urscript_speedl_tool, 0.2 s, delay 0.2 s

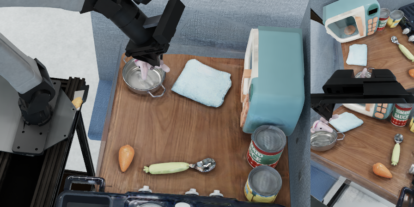R 1 858 695, 61 78 -12, -35 13 -93, 11. Camera 941, 0 83 56, 100 0 0

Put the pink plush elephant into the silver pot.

speedl(in_tool([-0.015, -0.015, -0.009, 0.01, 0.00, -0.03]), a=5)
rq_move(236)
